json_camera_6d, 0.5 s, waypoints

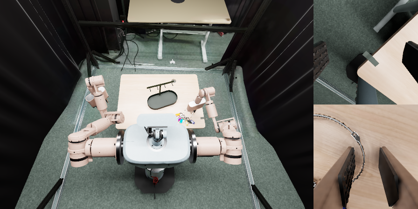R 330 66 1489, -1 46 89, 93 -31 18, 25. L -441 4 1316, -2 45 90, 72 -62 32, 82. Camera 1357, 2 -47 -88
{"right": {"position": [0.330, 0.066, 1.489], "rotation": [-0.359, -0.829, 0.429, 0.933, -0.313, 0.176], "gripper": 0.025}, "left": {"position": [-0.441, 0.004, 1.316], "rotation": [-0.698, -0.646, 0.308, 0.716, -0.619, 0.322], "gripper": 0.082}}

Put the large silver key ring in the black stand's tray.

{"right": {"position": [0.330, 0.067, 1.492], "rotation": [-0.359, -0.829, 0.428, 0.933, -0.313, 0.176], "gripper": 0.023}, "left": {"position": [-0.441, 0.004, 1.316], "rotation": [-0.698, -0.647, 0.308, 0.716, -0.620, 0.321], "gripper": 0.082}}
